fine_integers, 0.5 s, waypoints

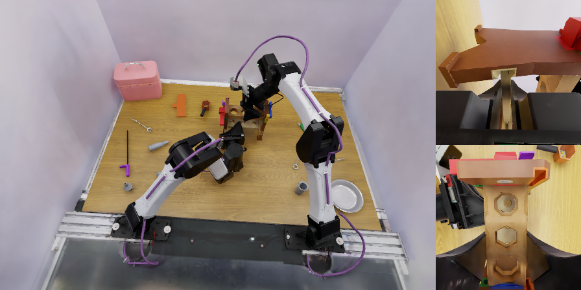R 434 -48 158, 2 65 -76, 100 1 3, 54. L 424 -24 84, 98 18 5, -5 -2 100, 12. Camera -171 36 843, 54 2 -84, 6 -100 2
43407,-4792,15769,-18048,-18386,-6939,5385,42419,-2358,8352,10944,12980,13769,1188

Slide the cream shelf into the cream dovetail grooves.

42941,-4567,15700,-17922,-18264,-6813,1315,41130,-2067,8029,11277,13368,13514,0
